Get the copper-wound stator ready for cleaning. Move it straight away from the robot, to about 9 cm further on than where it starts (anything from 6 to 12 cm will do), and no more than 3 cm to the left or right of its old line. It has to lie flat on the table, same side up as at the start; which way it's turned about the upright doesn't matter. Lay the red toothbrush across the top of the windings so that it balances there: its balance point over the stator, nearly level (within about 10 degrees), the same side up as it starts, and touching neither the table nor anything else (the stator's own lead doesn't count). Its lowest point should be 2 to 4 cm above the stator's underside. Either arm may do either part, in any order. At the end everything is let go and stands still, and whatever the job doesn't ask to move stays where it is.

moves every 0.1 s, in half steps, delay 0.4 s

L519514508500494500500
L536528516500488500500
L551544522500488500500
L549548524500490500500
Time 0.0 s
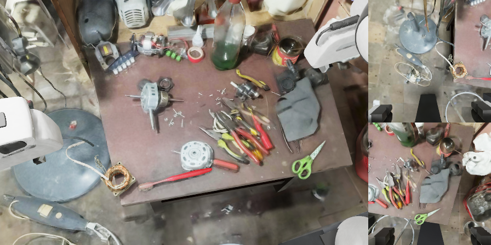C566 R576630341501600499594499534078e615545233 L430630290500600502593499536078e469545180

L543542521500492500500
L543544519500490500500
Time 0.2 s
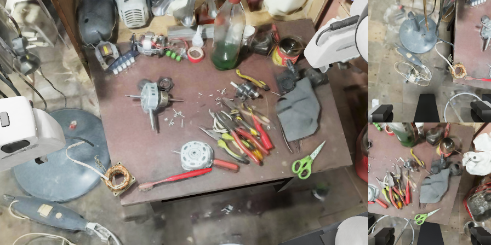C566 R576630341501600499594499534078e615545233 L433631291500600502592499538078e469545181

L543546519500490500500
L541546519500492500500
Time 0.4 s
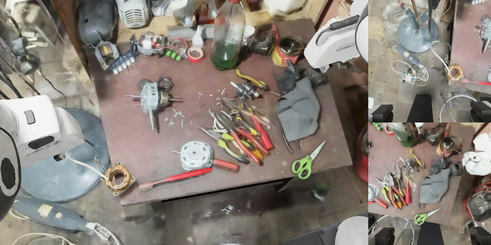C566 R576630341501600499594499534078e615545233 L438636293500600502591499542078e468544184

L539550520500490500500
L536554518500490498500
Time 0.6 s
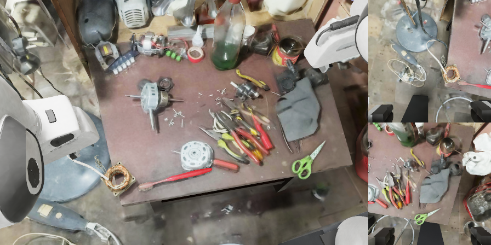C566 R576630341501600499594499534078e615545233 L442641295500600501589499545078e468542187

L534554514500492498500
L530554515500490500500
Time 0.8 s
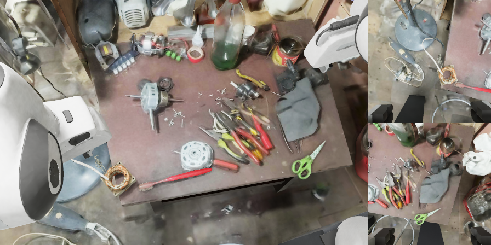C566 R576630341501600499594499534078e615545233 L448647297500600501588500548078e467541192

L528556515500490500500
L528558513500492500500
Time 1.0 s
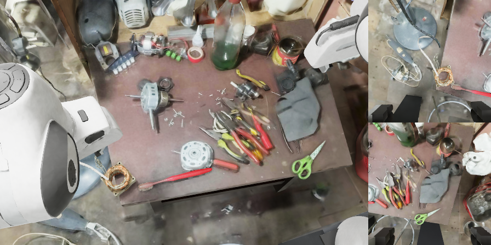C566 R576630341501600499594499534078e615545233 L451651298500600501586500551078e466540196

L519558510500490500500
L513552509500490500500
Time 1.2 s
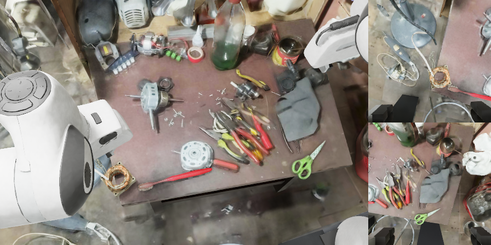C566 R576630341501600499594499534078e615545233 L455658300500600501584499555078e465539204

L509550507500494500500
L507540507500494500500
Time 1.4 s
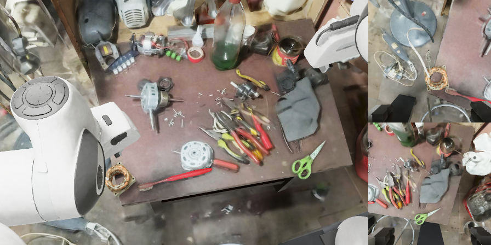C566 R576630341501600499594499534078e615545233 L457662301500600500583500556078e464538209

L505530505500494502500
L502522504
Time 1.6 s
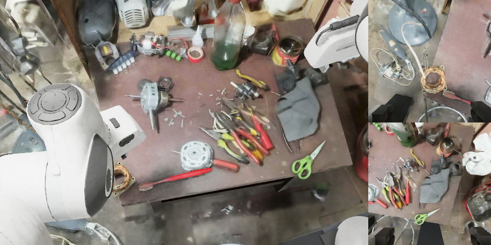C566 R576630341501600499594499534078e615545233 L459668302500600500580500559078e463538216

L500520502500496500500
L500518502
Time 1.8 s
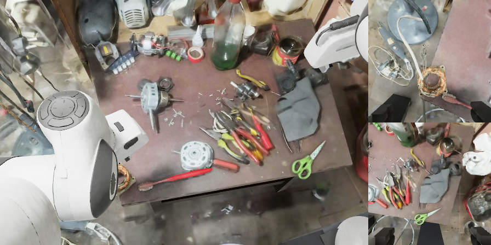C566 R576630341501600499594499534078e615545233 L460673302501600500579499561078e462539222

L500516504500496500500
L500514504
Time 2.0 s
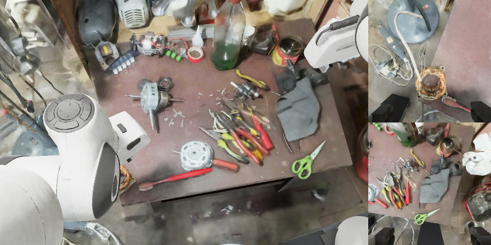C566 R576630341501600499594499534078e615545233 L461676302500600500578500563078e461539225

L500514504500496500500
L500514502
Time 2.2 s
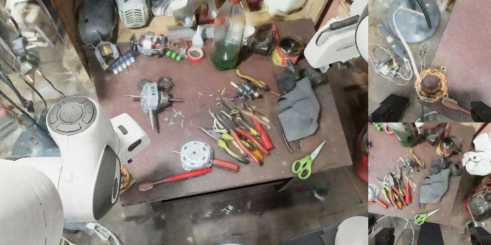C566 R576630341501600499594499534078e615545233 L461678302500600500577500564078e460540228

L500510502
L498504502
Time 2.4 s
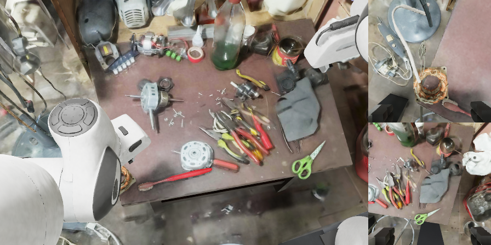C566 R576630341501600499594499534078e615545233 L461680302500600500576500564078e459540230

hold
hold
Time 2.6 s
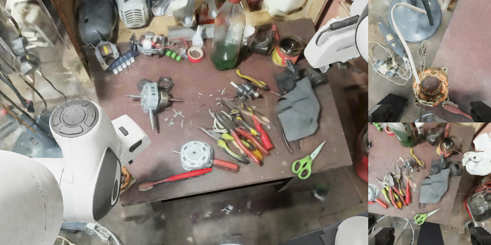C566 R576630341501600499594499534078e615545233 L461681302500600500576500565078e459541231

hold
L498526502
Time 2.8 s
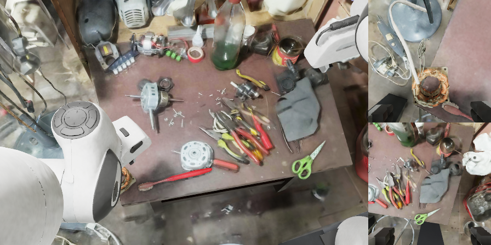C566 R576630341501600499594499534078e615545233 L461682302500600500575500566078e458541233

L496548504500498500500
L496558504
L496536504500498502500
L500522504
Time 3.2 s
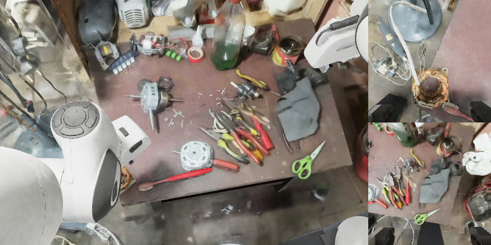C566 R576630341501600499594499534078e615545233 L461682303500600500575500566078e458541234

L502520504
L500526502
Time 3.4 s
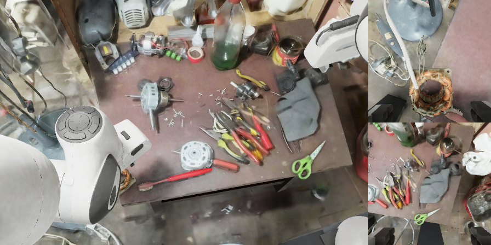C566 R576630341501600499594499534078e615545233 L461688303500600500575500566078e456543240

L498520500
L500514500
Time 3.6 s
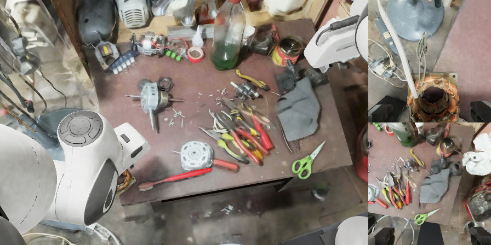C566 R576630341501600499594499534078e615545233 L460691303500600500575501567078e454545245

L500512502
L500516502
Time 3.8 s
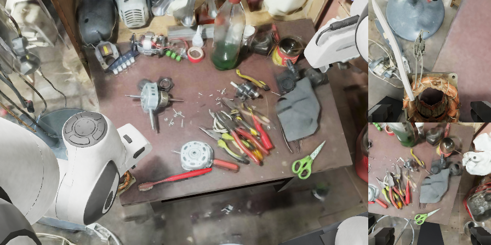C566 R576630341501600499594499534078e615545233 L460694303500600499574501567078e454547248

L500516502
L502510500
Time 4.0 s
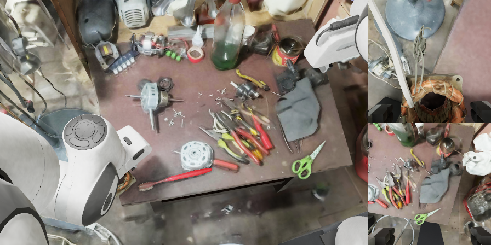C566 R576630341501600499594499534078e615545233 L460695303499600499574501567078e453548249

L500502502500500500474
L500498502500500500474
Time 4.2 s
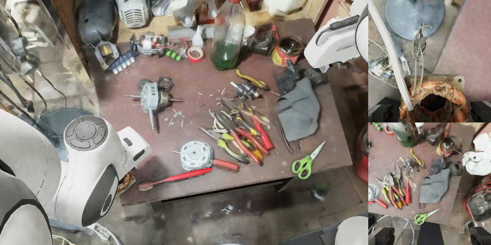C566 R576630341501600499594499534078e615545233 L460697303499600499574501567078e453549251

L500500500500500500487
L500500500500500500490
